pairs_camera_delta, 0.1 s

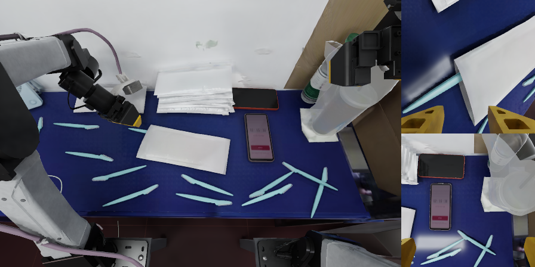R 274 -98 317, 0 -2 100, 100 -1 0, 94. L -191 -32 560, 58 51 63, 69 11 -72, 36. Camera 541, -1 -45 -89

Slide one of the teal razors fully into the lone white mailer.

R: position x=+0 y=+0 z=+0 rotation rx=+0.1 ry=+0.0 rz=+0.0 | L: position x=-38 y=-11 z=-2 rotation rx=-6.4 ry=-4.4 rz=-10.2 grip=+1
